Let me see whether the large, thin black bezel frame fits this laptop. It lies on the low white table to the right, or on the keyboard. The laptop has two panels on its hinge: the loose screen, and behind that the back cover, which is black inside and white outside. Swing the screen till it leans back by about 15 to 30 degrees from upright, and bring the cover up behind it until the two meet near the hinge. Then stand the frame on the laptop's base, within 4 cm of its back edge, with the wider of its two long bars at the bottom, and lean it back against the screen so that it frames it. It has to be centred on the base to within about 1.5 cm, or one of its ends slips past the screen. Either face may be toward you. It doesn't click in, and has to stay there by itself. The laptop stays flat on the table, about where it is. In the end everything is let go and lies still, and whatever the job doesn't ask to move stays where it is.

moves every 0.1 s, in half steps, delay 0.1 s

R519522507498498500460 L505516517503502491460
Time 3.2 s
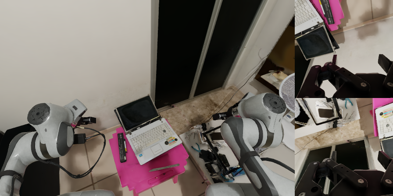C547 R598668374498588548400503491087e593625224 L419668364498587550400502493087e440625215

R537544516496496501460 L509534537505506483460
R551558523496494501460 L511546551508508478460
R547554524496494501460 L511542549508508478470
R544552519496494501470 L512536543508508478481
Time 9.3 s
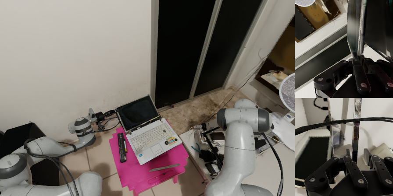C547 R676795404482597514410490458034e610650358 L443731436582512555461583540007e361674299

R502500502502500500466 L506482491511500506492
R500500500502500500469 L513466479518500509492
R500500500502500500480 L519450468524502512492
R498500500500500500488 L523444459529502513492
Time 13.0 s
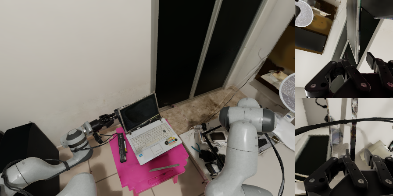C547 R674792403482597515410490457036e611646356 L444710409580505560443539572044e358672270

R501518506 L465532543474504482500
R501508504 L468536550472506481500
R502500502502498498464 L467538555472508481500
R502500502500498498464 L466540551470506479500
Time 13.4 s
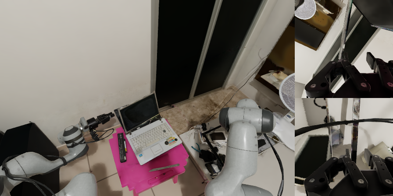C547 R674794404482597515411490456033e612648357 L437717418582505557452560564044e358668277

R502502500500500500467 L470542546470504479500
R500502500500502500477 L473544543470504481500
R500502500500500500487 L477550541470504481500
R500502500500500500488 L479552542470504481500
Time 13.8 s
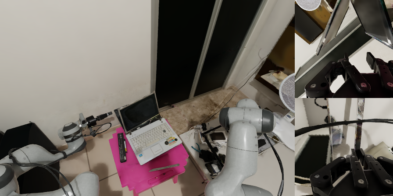C547 R674794404482597515410490457012e612648357 L431726426584505554464579549044e359669289

R500502500500500500488 L484556537470502481500
L488558535470502481500
L491554528473500483500
L492548524477500486500
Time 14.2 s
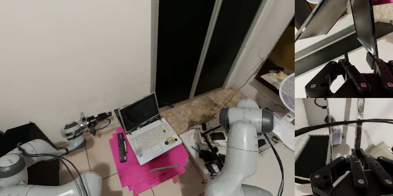C547 R674794404482597515410490457012e612648357 L429738433586505551476592531044e361671298

L493536519482500489500
L494520513491500494500
L496516513491500495500
L496516511491500494500
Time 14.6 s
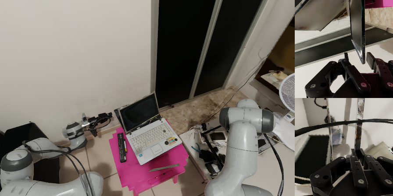C547 R674794404482597515410490457012e612648357 L428744435586506551481596521044e362674304

L496520511491500495500
L498516511493500495500
L499514508493500495500
L497512509493500495500
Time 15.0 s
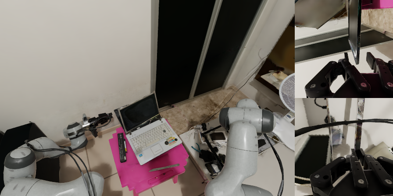C547 R674794404482597515410490457012e612648357 L428747436586506551484598515044e363676306

L495514509493500497500
L497512509495500497500
L499506506
L499502504
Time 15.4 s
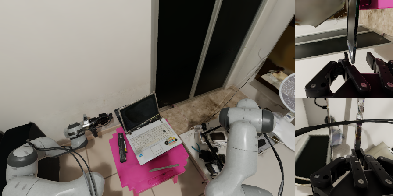C547 R674794404482597515410490457012e612648357 L427749438586506550486598512044e363677307

hold
hold
hold
hold
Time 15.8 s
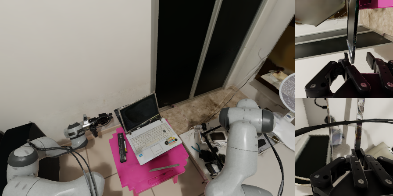C547 R674794404482597515410490457012e612648357 L427749438586506551487598512044e364677309

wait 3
R500496500 L521500513
R500492500 L536500522500502502500
R500492500 L537500524
R500488500 L526500522
R498488498 L516500511
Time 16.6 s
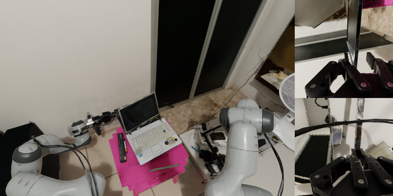C547 R675794404482597515410491457012e612648356 L434749442587507549486598512044e366678312

R498486498 L519502513
R495488497 L519502513
R495492497 L510498510
R495488497 L501498504502498500460
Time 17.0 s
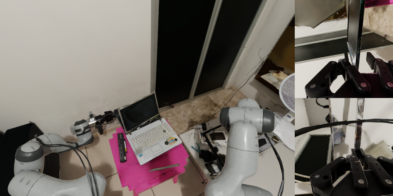C547 R675792405483597516410491457012e612646356 L437750444587507549486598512044e367678314

R495482497 L498500500502498500460e503490506
R495482497 L498500500500498500460e503488506
R495482497 L502500500500500500470
R495484497 L500498502500500500480
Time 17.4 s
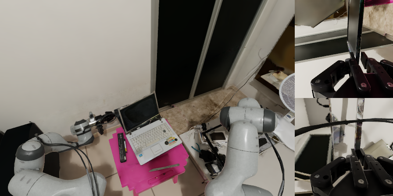C547 R675790404483597516410491457012e611645355 L437749444586507550485598512010e367677315

R496486499 L500502498500500498490
R493490497 L500502498500500500490
R495496497 L500500498500500500490
R495496497
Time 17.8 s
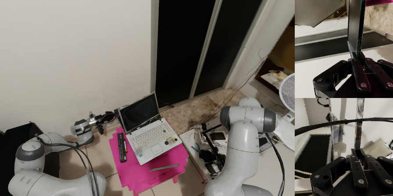C547 R675789404482597516410491457012e611644355 L437749444586506550486598513010e367678315

R498494498
R498494498
R498496498
hold
hold
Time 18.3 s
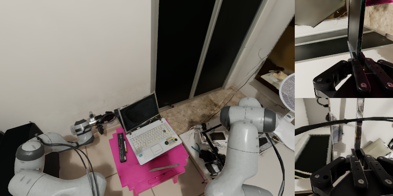C547 R674788404482597515410490457012e611643355 L437749444586506550486598513010e367677315

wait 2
R498470500 L499490496505500503490
R498440500 L499480492509500506490
R498442500 L499478492509500505490
R493444497 L502464489513500506490
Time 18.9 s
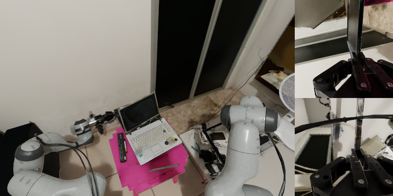C547 R674779405482597516410490457012e609638352 L437748443586507550482597517010e366676313

R491444495498498498490 L505454491520500509490
R469420499500494498490 L510438486527500514490
R455416498502490500490 L511434484527500514490
R446440491500488498490 L511444484522500512490
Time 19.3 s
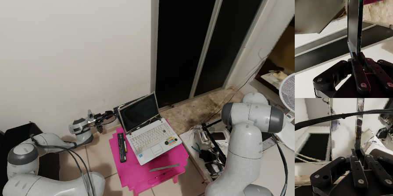C547 R669765405482597515412491453012e604628345 L438738440586506551474591533010e364673309

R448452495500488498490 L510452486520500509490
R447456497500488498490 L510456486518500509490
R471472497502494498490 L507470493511500504490
R471472495502494498490 L506470491511500504490
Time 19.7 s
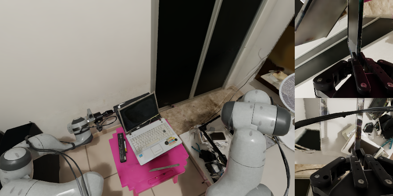C547 R659756404481597514416492446012e599618337 L440732437585506552468584543010e363670304

R460468495500490498490 L508466488515500505490
R439452501502488498490 L511456484520500509490
R464466500502494498490 L508468488511498506490
R468474493502492498490 L508472490511500504490
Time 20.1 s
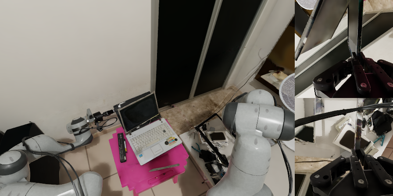C547 R649748404481597514420493441012e596612329 L441727434585506552463578551010e361669300

R461468497499490496490 L510468488513500506490
R439450501502488498490 L513462481518500507490
R461466499502492498490 L508470488511500504490
R471474495502494498490 L508474490509500503490
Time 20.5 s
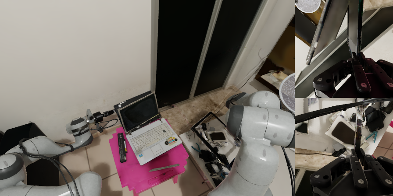C547 R640741404481597513424494435012e595607320 L443722431585505553460571558010e361668296

R461470499503490495490 L508474488511500504490
R438454503505488495490 L511466484516500507490e493508473
R463470496503494495490 L508472488511500504490e494510479
R471474495503494495490 L507478493508498501490
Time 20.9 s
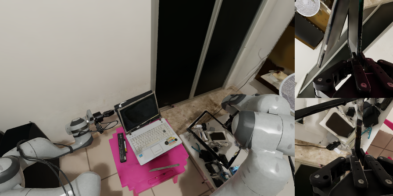C547 R631735403483598513429497430012e596603310 L445719428585505553457564563010e360668293

R458468501505492493490 L505478493508498501490
R436454503509490494490 L508474488511500504490
R461470499505494495490 L507478493507500503490
R469478497505494495490 L503482495506500501490
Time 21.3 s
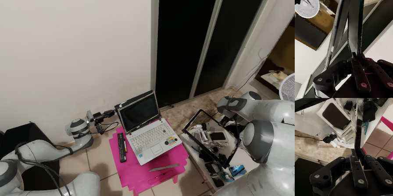C547 R622728403485598516433502426012e599600299 L446717426585505553455560566010e359669290

R456472504509492492490 L503482495506500501490
R434458504513490492490 L507480493508500501490
R463472496507494495490 L507478495
R467476500507496493490 L509478496506500499490
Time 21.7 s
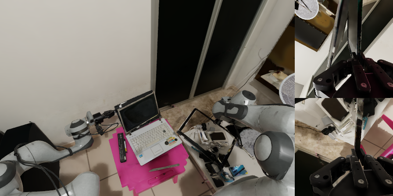C547 R612722403488597521438509422012e602599290 L446717425584505554453557567010e359669289

R456472506510494490490 L509478496
R432460504514492489490 L511476496506502501490
R463476496509496494490 L511478496
R470476501511496492490 L512480498
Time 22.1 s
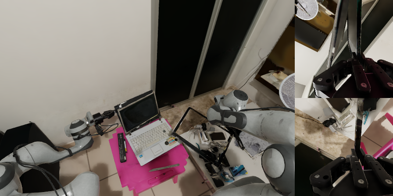C547 R602716403492596526442517420012e602599283 L446716425584505554453555569010e359669288

R454472506514492489490 L512482498
R429462502518492489490 L511482496504502499490
R461478499511496492490 L511482496
R468478502513496492490 L511482496
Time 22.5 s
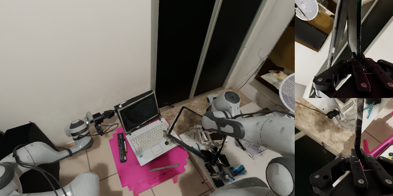C547 R592711403497594535448529420012e601599276 L446715424584505554452555569010e359669287

R452472506516494489490 L512484498
R429464502520494486490 L512484498
R459478499513498492490 L512484498
R466480504513496492490 L512484498504502497530
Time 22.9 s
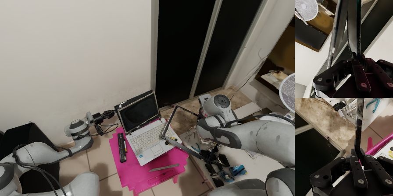C547 R581706404502590544453540421012e597600272 L446715424584505554452554569010e358669287

R454474506518494489490 L512484498504502497530
R431466502522494486490 L512484498502502498529e503492504
R459478499514496489490 L508482501502502498519e503490504
R464478504513496492490 L500484498502502498510
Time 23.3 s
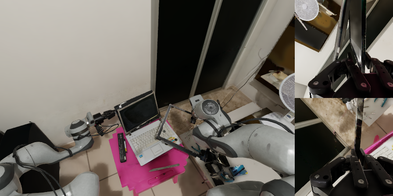C547 R571700404507584555461553425012e592600268 L447714424584504554453554570040e358669287

R450472507516494489490 L489496496
R430464504522494486490 L484496491
R460476503515498491490 L486498492
R462480505513496492490 L477502484
